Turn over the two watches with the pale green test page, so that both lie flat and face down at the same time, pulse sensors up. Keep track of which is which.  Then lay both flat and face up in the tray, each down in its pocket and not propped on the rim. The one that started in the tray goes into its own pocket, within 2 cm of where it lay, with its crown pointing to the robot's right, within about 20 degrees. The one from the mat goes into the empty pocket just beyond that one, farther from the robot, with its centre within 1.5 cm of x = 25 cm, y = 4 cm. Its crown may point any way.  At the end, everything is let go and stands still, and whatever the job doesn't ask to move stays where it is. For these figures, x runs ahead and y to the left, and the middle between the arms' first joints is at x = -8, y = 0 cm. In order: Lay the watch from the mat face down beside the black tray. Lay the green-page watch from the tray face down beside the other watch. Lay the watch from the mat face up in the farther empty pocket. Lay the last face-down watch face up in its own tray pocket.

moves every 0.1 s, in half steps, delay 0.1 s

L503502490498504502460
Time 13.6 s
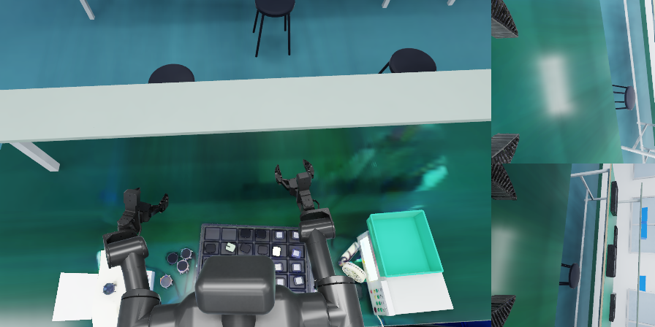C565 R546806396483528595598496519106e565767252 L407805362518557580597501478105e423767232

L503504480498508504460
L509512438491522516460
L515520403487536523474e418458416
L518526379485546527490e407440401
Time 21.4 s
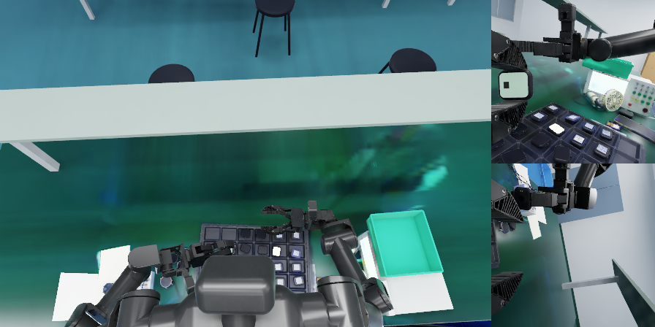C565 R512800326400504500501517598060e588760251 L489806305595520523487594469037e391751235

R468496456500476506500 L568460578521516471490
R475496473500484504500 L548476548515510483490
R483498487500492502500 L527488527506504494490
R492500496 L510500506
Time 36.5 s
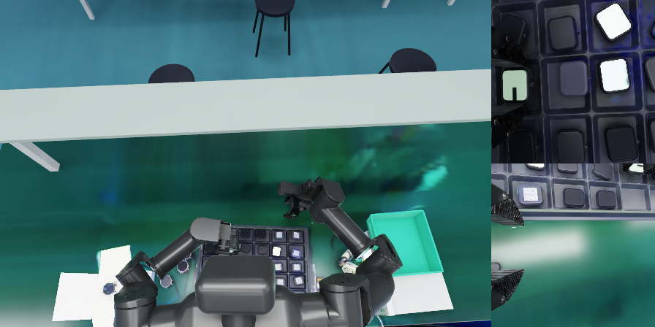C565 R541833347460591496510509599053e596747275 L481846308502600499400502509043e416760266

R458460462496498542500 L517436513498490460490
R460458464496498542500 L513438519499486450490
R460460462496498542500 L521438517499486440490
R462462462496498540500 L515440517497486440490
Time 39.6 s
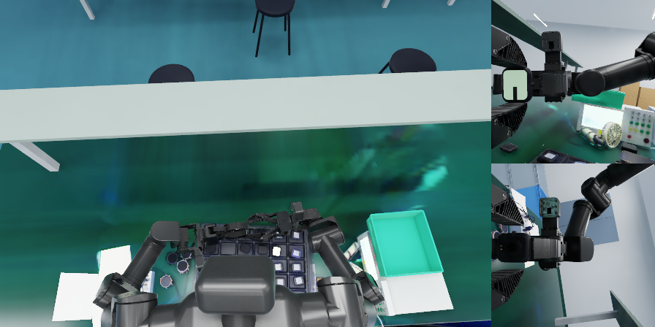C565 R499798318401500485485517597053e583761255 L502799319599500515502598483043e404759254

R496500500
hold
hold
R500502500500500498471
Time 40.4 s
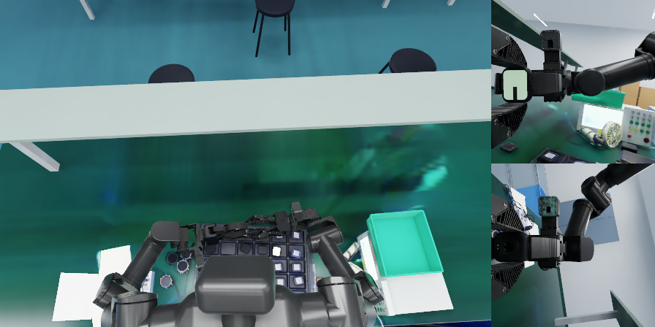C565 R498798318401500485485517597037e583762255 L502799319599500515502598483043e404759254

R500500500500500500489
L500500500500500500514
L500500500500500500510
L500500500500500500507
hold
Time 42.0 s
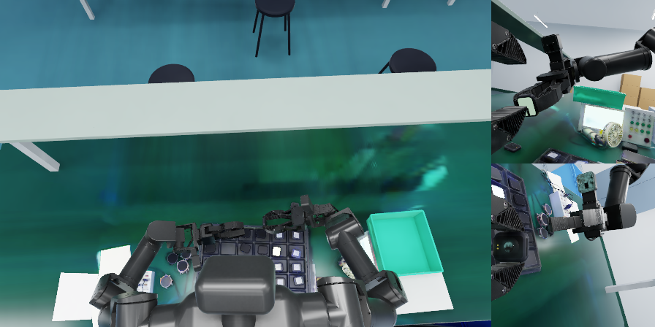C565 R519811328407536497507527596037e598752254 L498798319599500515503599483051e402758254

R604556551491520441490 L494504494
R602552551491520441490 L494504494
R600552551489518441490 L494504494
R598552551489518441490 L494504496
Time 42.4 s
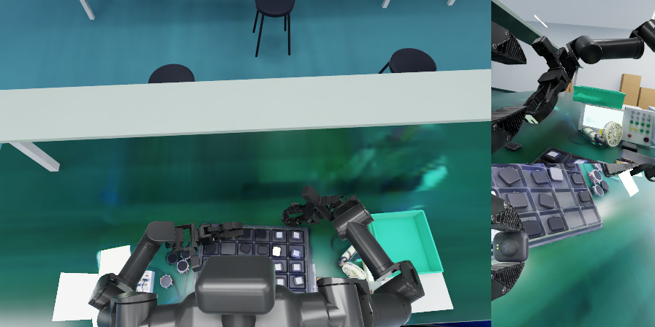C565 R541824337432573504534526591037e605745259 L497799319599500515503599483051e402758254

R597552555491518441490 L494504496
R595552555491518443490 L492504496
R591554553491518443490 L492504496
R590554551489518443490 L494504496
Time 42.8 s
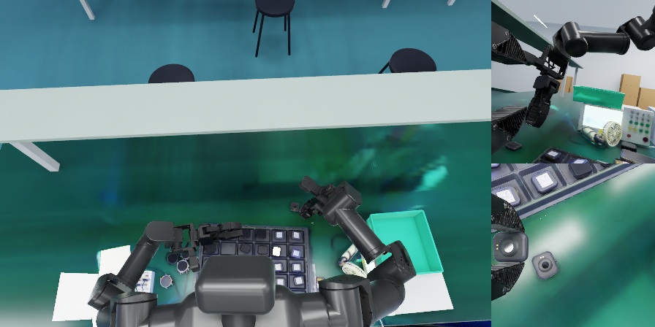C565 R564837348471596504555513582037e601744272 L496798318599500515503599483051e401757254

R566554539492514458490 L496504494
R546554532496510470490 L496504494
R525550513497506484490 L496504494
R506540504 L498504496
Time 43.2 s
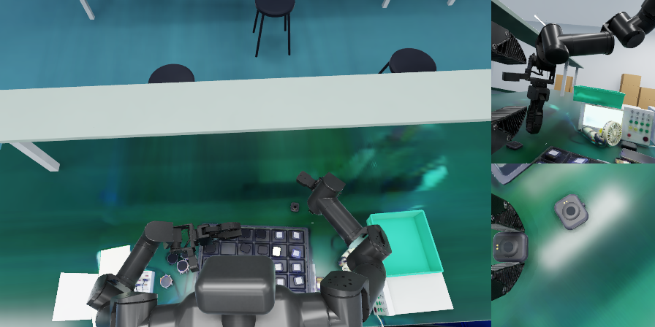C565 R577849355499600501564500576037e589746285 L495799318599500515503599483051e401757254

R502524502 L500504496
R500512500 L500504496
R500504504 L500504496
L500502496
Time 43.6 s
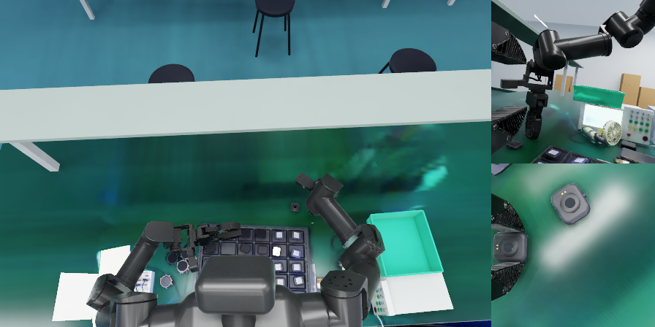C565 R578853355500600500565500576037e586748286 L495799318599500515502599483051e401757253

hold
hold
hold
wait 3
R500500500500500500521
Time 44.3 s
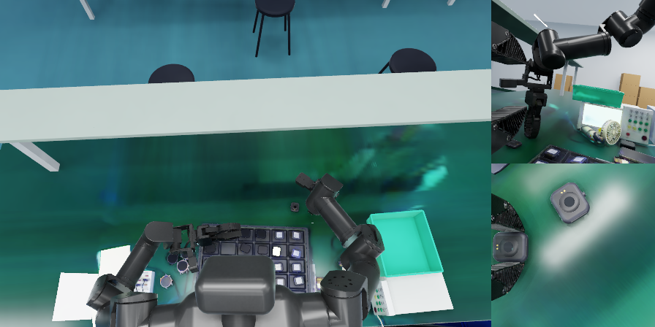C565 R578853355500600500565500576037e585748286 L495799318599500515502598483051e401757253

R500500500500500500521
R500500500500500500517
R500500500500500500507
hold
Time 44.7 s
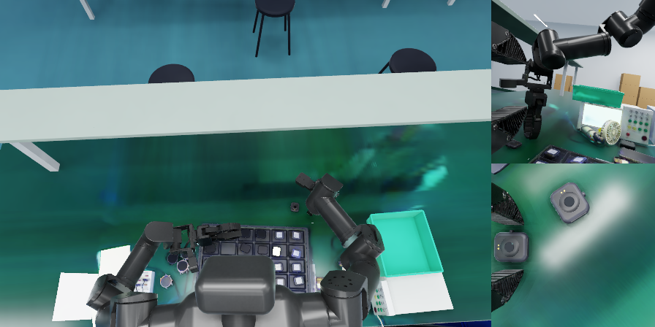C565 R578853355500600500565500576055e585748286 L495799318599500515502598483051e401757253

hold
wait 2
R500496500
R500490500
R492476500500494500500
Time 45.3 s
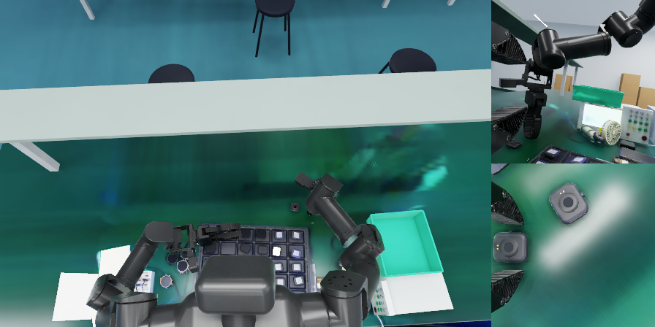C565 R577853355500600501565499576056e586747286 L495799318599500515502598483051e401757253

R484464499498488500500
R456474502500468500500
R436484505500452500500
R422496498498444500500
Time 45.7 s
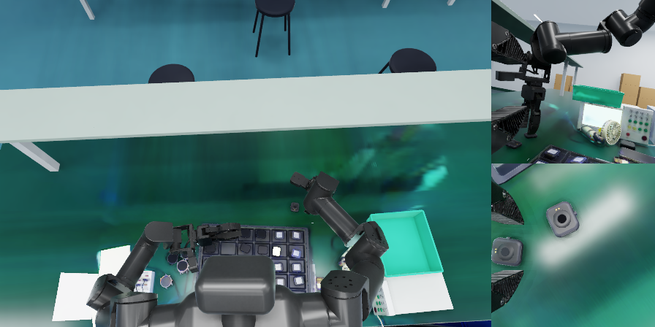C565 R570847356500600500551500586056e588746287 L495799318599500515502598483051e401757253

R424500502500442498500
R444502499500458500500
R462502498500474500500
R486500499500488498500
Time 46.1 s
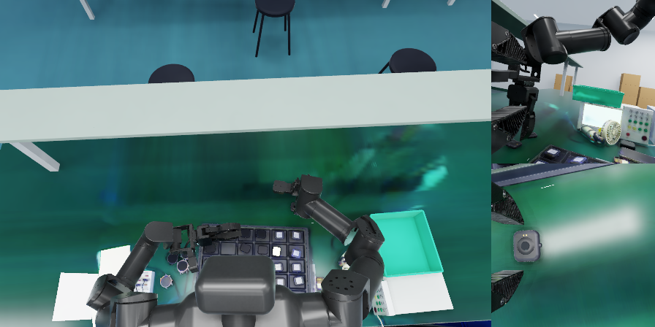C565 R557847356500600501519499598056e587745289 L495799318599500515502598483051e401757253

R494500498
hold
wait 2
R498506498
R498512498498502500500
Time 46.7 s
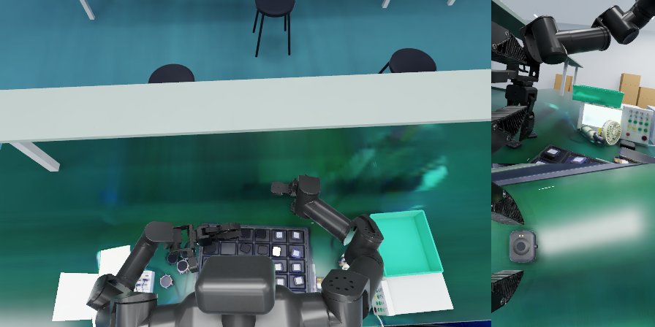C565 R556847356500600501516499599056e586744290 L495799318599500515502598483051e401757253

R498516498
R500510500
R500510498
R500514498
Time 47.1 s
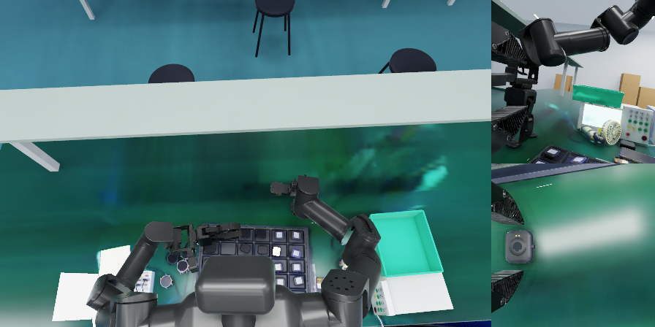C565 R556850356500600500517500599056e585745290 L495799318599500515502598483051e401757253

R498512498
R500512496
R500512496
R500512496
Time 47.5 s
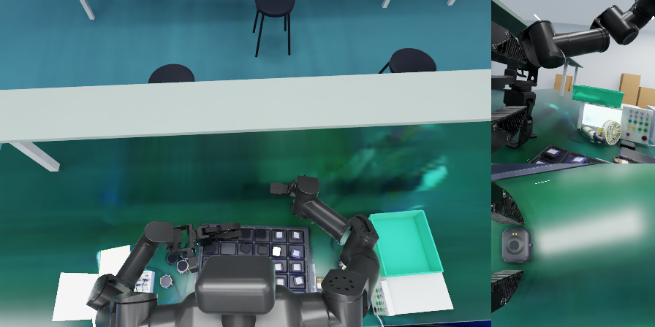C565 R556851357500600500517500599056e584746290 L495799318599500515502598483051e401757253

R498512496
R500508496
R500504496
R500502496
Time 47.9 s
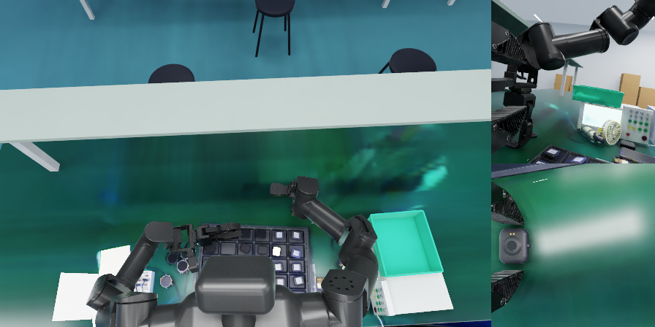C565 R555853356500600500517500599056e583746290 L495799318599500515502598483051e401757253

R500502496
R500502496
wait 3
R502500500500500500475
R502500500500500500475
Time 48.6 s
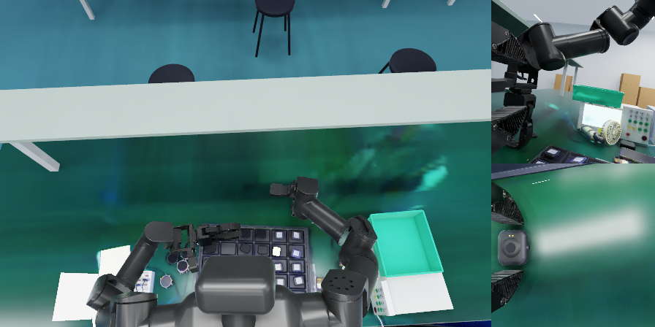C565 R555853356500600500517500599053e583746290 L495799318599500515502598483051e401757253

R502500500500500500481
R500500500500500500490
R500500500500500500490
R500500500500500500490
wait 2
R500496500
R500492500
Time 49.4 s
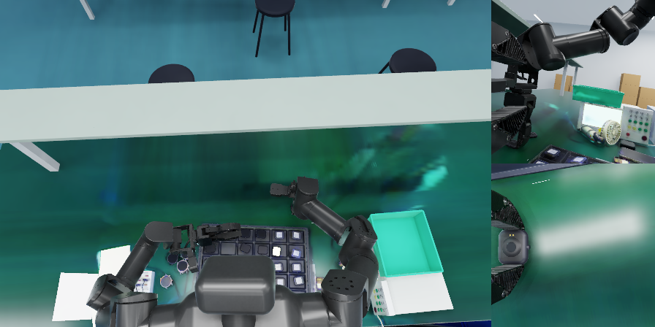C565 R555853356500600500517500599043e583746290 L495799318599500515502598483051e401757253

R496472498500500504490
R494452498
R475438485499498522490
R449432471498496540490
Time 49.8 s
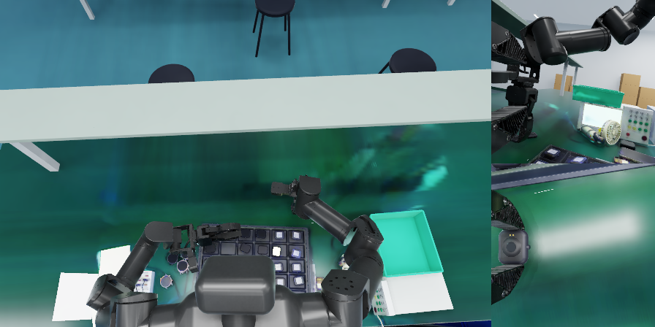C565 R553846355495600499516502599043e588744288 L495799318599500515502598483051e401757253

R442430459497498552490
R427434448497496560490
R429436446497496560490
R429436444495496562490
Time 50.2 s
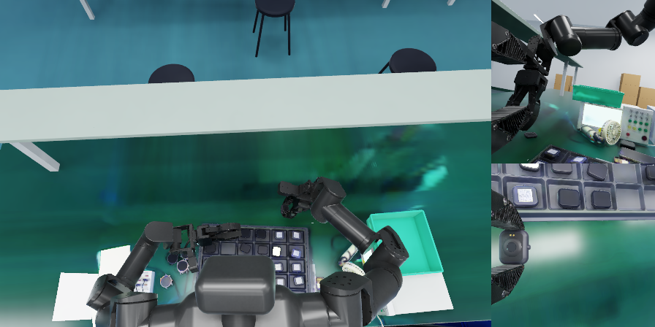C565 R539832346457590496511510599043e600742278 L495799318599500515502598483051e401757253

R431438446495496562490
R433440445495496560490
R433442443493496560490
R429442442493496562490
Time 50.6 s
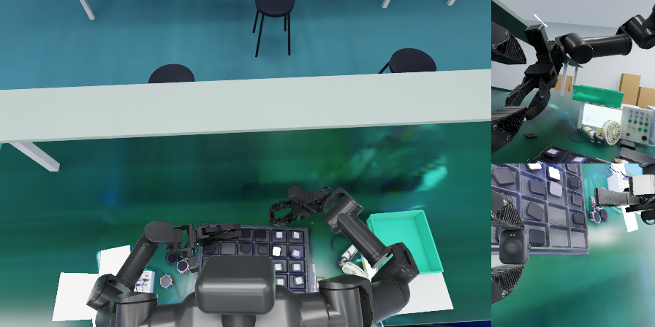C565 R523817335421560491501516599043e604744268 L495799318599500515502598483051e401757253

R427442444493498562490
R427442444493498562490
R431450448495496556490
R434458455496496548490
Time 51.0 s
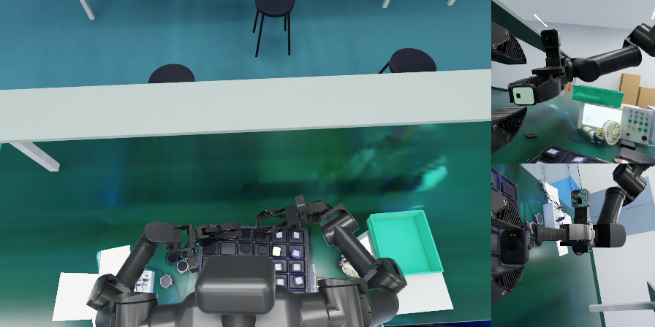C565 R507803323403519487490518598043e597752262 L495799318599500515502598483051e401757253

R455474474497500528490
R473490489497500512490
R488494497
R494496498
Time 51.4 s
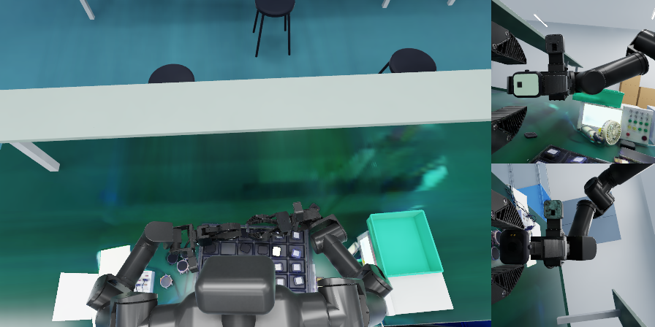C565 R499798318401501486486518597043e590757259 L495799318599500515502598483051e401757253

hold
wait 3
L506500500
L512498501
L526496501
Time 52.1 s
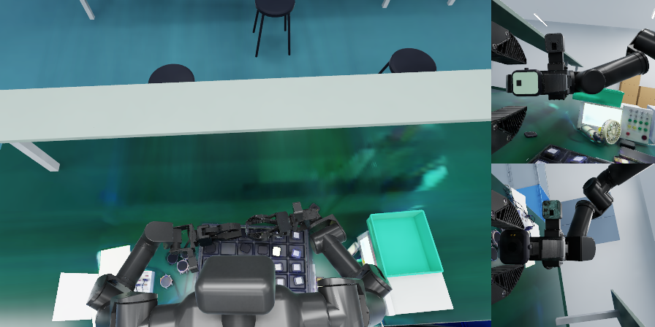C565 R499798318401500485486518597043e590758259 L496799318599501515502598483051e401757253

L534496504
L532496502
L524498501
L514498501
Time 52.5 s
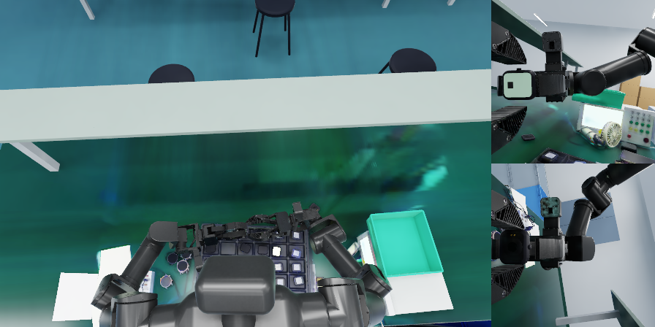C565 R499798318401500485486518597043e590758259 L501798318599500515502598483051e403759253

L506500500
hold
hold
L502500500500500500473
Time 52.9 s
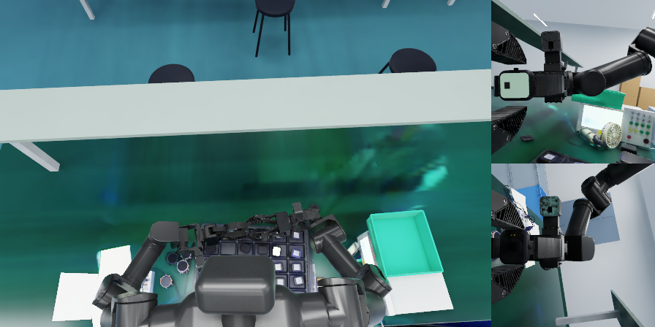C565 R499798318401500485485518597043e590758259 L502798318599500515502598483051e404759254

L502500500500500500473
L502500500500500500480
L502500500500500500489
L502500500500500500489
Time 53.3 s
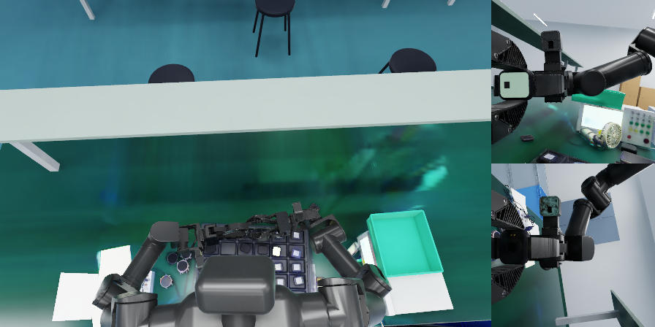C565 R499798318401500485486518597043e589758259 L502798318599500515502598483036e404759254

L502500500500500500489
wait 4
R500500500500500500515
R500500500500500500515
R500502500500500500512
R500502500500500500505
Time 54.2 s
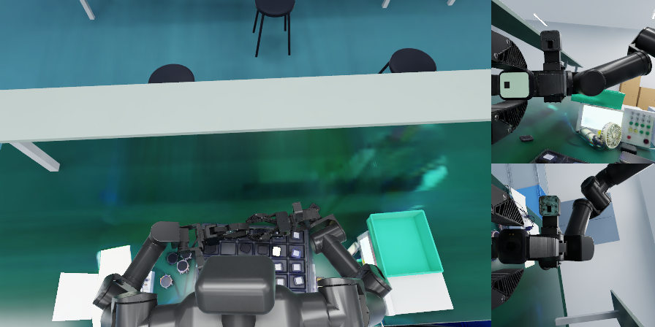C565 R499798318401500485485518597054e589758259 L503798318599500515502598482036e404759254

hold
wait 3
R506500500 L496500500
R510500503 L494500500
R533508512504498494500 L484506499500502508490
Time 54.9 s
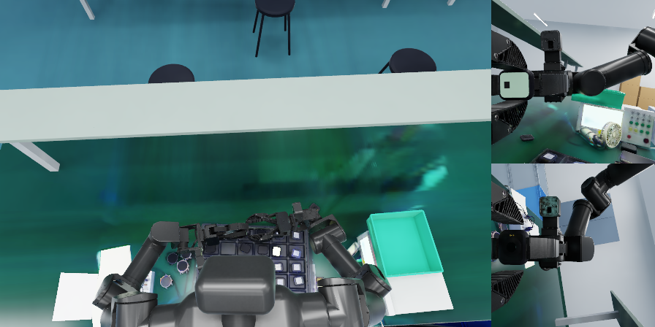C565 R499798318401500485485518597056e590757260 L502799318599501515502598482036e404759254

R555516519511494487500 L478514501501502514490
R576530536519488471500 L474528507502506530490
R588542544526482459500 L478542507502508544490
R595544553532478456500 L477542511503510550490
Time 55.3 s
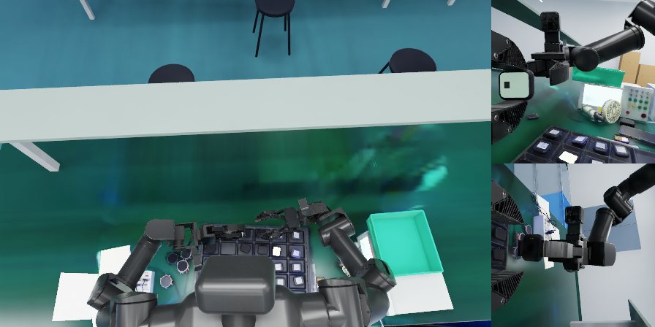C565 R511804321404517478479511597056e593754264 L498805318598519511483597483036e401757254

R593548553532476454500 L480546509503510552490
R593548555532478454500 L481546511505510552490
R593546553532478454500 L484548507503512552490
R594548551532476454500 L484548507503512552490
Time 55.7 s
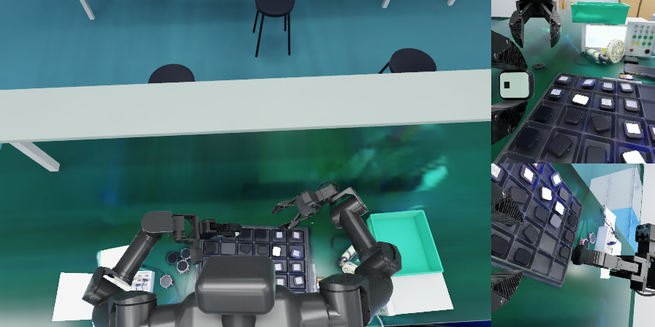C565 R530815331421554470463498593056e595748276 L492816320582556505445582487036e399755258

R594546551532476454500 L488546509503512552490
R591546553532478454500 L488546507501512552490
R591544553532478454500 L488546507501512552490
R592544551532476454500 L486550507503512552490
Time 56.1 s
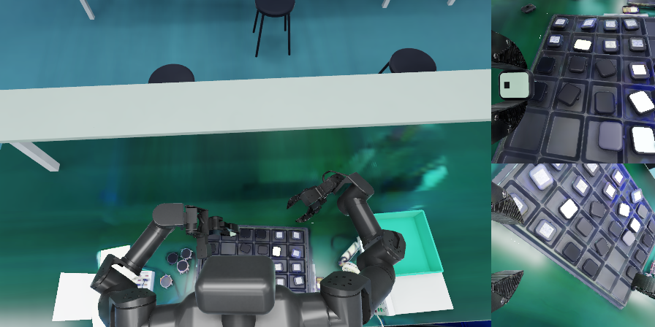C565 R550826341451584475445493583056e596742283 L487828322553585501415553494036e404755265

R592544549532476456500 L488550507503512552490
R588544546530476457500 L486550505501510552490
R584544544528476457500 L488552505501510550490
R560542533522484469500 L492554504500508536490
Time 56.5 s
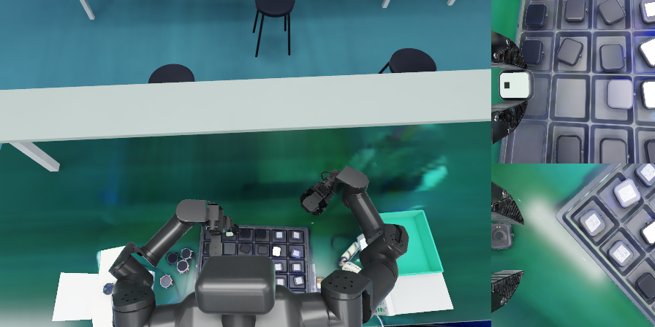C565 R570836351486599491429496570056e597739286 L482839324515599500401515501036e414756273

R539540520515490479500 L496554502499506524490
R520538507507494488500 L494548500499504514490
R500536500 L502538498
R500524502 L498524498
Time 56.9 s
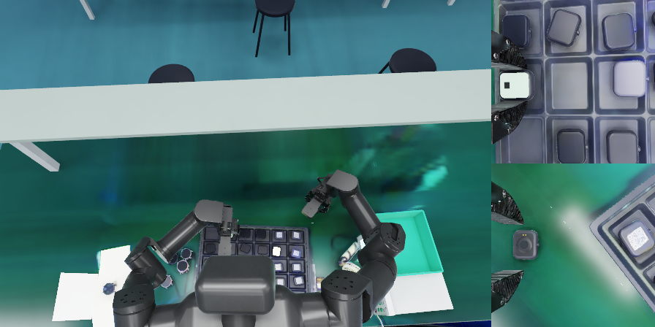C565 R577845355500600500424500565056e596739287 L481849325500600500400500505036e424756278

R502516500 L500514498
R500506502 L502506500
Le494496506
hold
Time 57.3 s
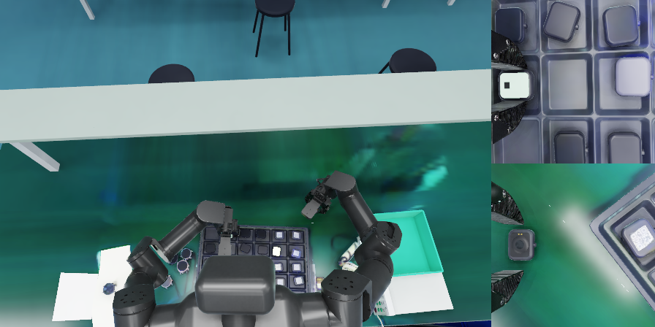C565 R577847355500600500424500565056e594740288 L481851325500600500400500505036e425756279

hold
hold
hold
R502506498500502500500 L502500498500500498514
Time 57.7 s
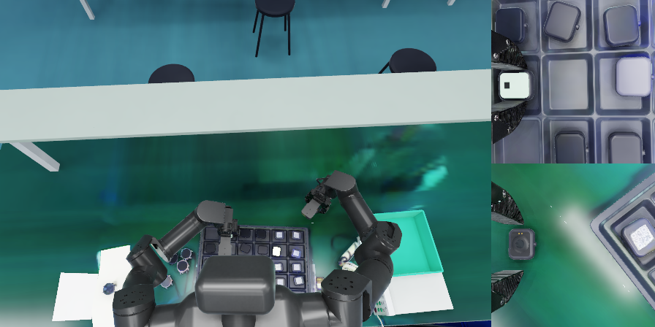C565 R577847355500600500424500565056e594740288 L481851325500600500400500505036e424756279

R504510498 L500500498500500500507
R504512496500504500500 L498496498
R504512496 L500490498
R502510496 L502488498
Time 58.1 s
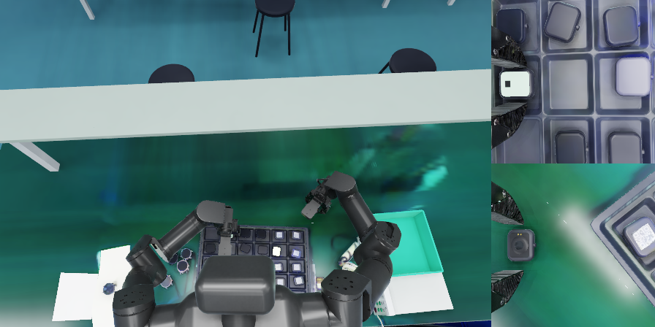C565 R578849355500600500425500566056e593741288 L481850325500600500400500506043e424756279

R502512496 L500488500
R500514498 L500488498
R500512498 L500490500
R500508500 L500488500e486494505
